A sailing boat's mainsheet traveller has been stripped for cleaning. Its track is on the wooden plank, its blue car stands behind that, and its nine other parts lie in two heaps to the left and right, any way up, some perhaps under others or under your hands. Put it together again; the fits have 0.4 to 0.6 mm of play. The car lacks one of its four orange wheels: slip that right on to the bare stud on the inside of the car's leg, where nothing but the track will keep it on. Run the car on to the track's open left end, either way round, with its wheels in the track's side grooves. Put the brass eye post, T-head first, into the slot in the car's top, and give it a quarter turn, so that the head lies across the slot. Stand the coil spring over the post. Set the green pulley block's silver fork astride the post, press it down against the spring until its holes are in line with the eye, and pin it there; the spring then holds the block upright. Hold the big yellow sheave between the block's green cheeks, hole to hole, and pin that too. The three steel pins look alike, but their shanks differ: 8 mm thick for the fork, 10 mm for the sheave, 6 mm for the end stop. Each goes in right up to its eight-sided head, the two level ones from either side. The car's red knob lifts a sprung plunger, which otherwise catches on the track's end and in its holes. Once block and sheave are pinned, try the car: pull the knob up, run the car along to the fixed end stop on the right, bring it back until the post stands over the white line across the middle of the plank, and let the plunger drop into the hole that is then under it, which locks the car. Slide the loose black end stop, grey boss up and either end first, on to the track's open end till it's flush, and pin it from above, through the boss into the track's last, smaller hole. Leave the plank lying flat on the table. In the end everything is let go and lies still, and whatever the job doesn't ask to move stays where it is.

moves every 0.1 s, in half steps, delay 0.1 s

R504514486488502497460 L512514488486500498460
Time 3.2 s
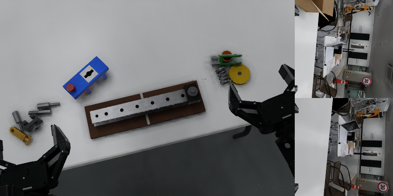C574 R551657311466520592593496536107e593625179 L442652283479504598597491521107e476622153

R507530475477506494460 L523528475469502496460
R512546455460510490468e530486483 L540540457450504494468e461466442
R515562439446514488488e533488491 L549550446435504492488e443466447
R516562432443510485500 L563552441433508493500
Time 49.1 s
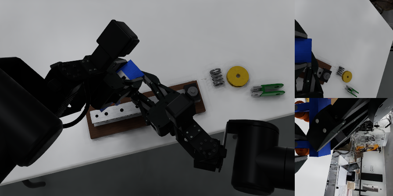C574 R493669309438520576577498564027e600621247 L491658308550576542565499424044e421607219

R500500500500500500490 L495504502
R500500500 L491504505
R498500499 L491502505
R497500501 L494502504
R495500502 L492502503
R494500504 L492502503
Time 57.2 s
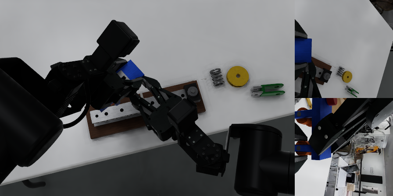C574 R492668306436520574576498565027e602621245 L491659308549576542566500425044e421607219

hold
hold
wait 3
R501500498500500500514
R501500498500500500512
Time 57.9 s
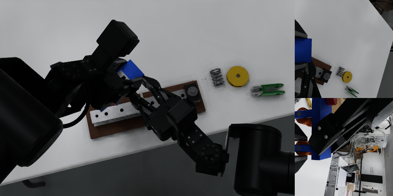C574 R493668306436520575576498565028e602621245 L491659308549576542566500425044e421607219

R500500500500500500510
R503500503 L509502495
L509502495
L506500496
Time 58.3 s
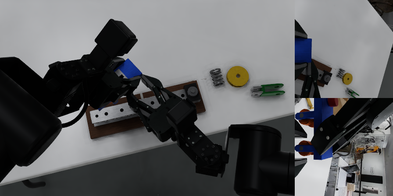C574 R492668306436520574576498565038e602621245 L490659309548577543566501425044e421606219

L505500498
L504500500
hold
R517500483
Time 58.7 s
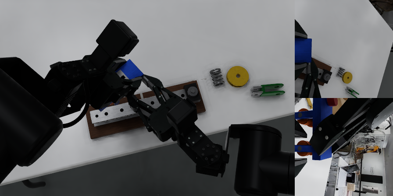C574 R493668306436520575576498565038e603621245 L490659309548577542566500425044e421607219

R532500464
R528526436499494502500
R514550418499488502500
R485584418497484501500 L470500484500514500490
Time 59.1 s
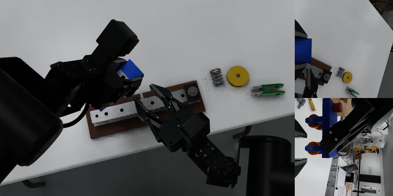C574 R498672296434518573574498567038e604623241 L490659309548577542566500425044e419605218

R460598429498480504500 L440500468499526502490
R453592441498482504500 L388512450501538507490
R460584448497486501500e420532454 L370516438502550505490
R468558461500488500500e435522463 L376570445498538508490
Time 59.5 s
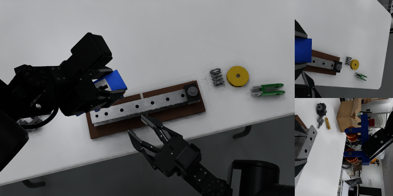C574 R490689285425517564565500576038e594628234 L476659299560575527539501408044e412598213

R480542473498494499500 L402612459499526506490
R490520489 L441632461495520502490
R493506492 L456630471495512502490
R495500496 L486596487497506501490
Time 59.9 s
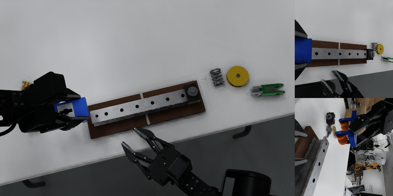C574 R488695282424518563564500577038e586630230 L460682293561577517524503403044e411599209

R495498496 L502568492e535540510
R495498496 L508530497e521526503
R495498496 L503512497
R495498496
